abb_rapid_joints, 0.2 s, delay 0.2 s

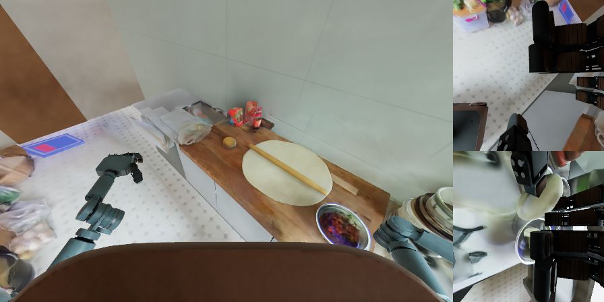R joints 109 -82 109 57 -90 -120 -89, 52 -760 134, -17 -13 -98, 94 28 -20, 17, tips -69 -79 101, -75 -113 112, -46 -109 102, -14 -82 62, 5 -92 53. L joints -86 -68 -82 105 -150 28 -43, 501 428 123, -11 2 -99, 87 49 -9, 110, tips -77 58 117, -102 181 108, -78 194 104, -12 82 61, 8 91 52. Torso joints 156. Base. Camera 60 2 717, 71 -1 -71, 0 -100 0
T_ROB_R: MoveAbsJ [109.3,-82.1,108.6,56.8,-90.4,-119.8,-89.0], vmax, fine, tool0;
T_ROB_R: g_MoveTo 16.7;
T_ROB_R: Set_thumb [-69.0,-79.2,101.3];
T_ROB_R: Set_index [-74.8,-112.8,111.8];
T_ROB_R: Set_middle [-46.4,-108.8,102.1];
T_ROB_R: Set_ring [-14.2,-81.9,62.3];
T_ROB_R: Set_little [5.4,-92.0,53.2];
T_ROB_L: MoveAbsJ [-86.4,-68.1,-81.9,104.7,-149.9,27.9,-43.2], vmax, fine, tool0;
T_ROB_L: g_MoveTo 110.4;
T_ROB_L: Set_thumb [-76.9,58.1,117.0];
T_ROB_L: Set_index [-102.1,181.1,108.3];
T_ROB_L: Set_middle [-78.1,194.5,104.1];
T_ROB_L: Set_ring [-12.0,82.1,60.6];
T_ROB_L: Set_little [8.3,91.2,52.1];
Set_torso [156.5];
Set_base [0.0,0.0,0.0];

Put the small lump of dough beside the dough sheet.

T_ROB_R: MoveAbsJ [102.1,-90.5,87.4,72.5,-92.4,-115.3,-96.6], vmax, fine, tool0;
T_ROB_R: g_MoveTo 14.0;
T_ROB_R: Set_thumb [-69.3,-79.2,101.4];
T_ROB_R: Set_index [-75.0,-113.3,112.1];
T_ROB_R: Set_middle [-46.2,-108.3,101.7];
T_ROB_R: Set_ring [-14.2,-82.1,62.7];
T_ROB_R: Set_little [5.4,-91.9,52.8];
T_ROB_L: g_MoveTo 111.9;
T_ROB_L: Set_thumb [-76.5,58.4,116.8];
T_ROB_L: Set_index [-102.1,181.0,108.3];
T_ROB_L: Set_middle [-78.0,194.2,104.3];
T_ROB_L: Set_ring [-12.1,82.3,61.0];
T_ROB_L: Set_little [8.3,91.5,52.9];
